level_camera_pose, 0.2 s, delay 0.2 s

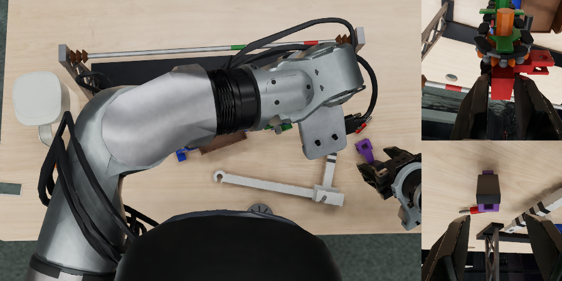R 269 771 114, -26 84 48, -89 -2 -45, 47. L 97 590 187, -8 96 25, -95 0 -33, 20. Camera 821, 0 98 18, 100 0 0
R567693278474584548411498455047 L524648297492596525405500467020

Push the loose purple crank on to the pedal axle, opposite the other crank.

R569692279476584549410500456048 L524648297492596525405500467000
